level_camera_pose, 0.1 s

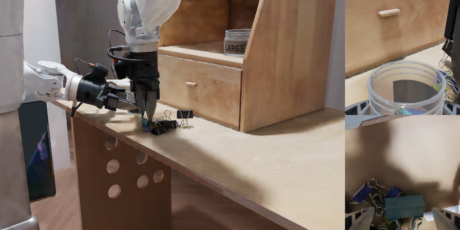R -69 294 953, 1 100 1, -43 0 90, 52. L -103 288 1035, 96 26 -9, -9 0 -100, 50. Camera 323, 0 29 96, 100 1 0
R483574488501600501457500590052 L474572509596526491491500400050

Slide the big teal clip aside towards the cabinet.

R482574488501600501456500590052 L474572509596526491491500400009
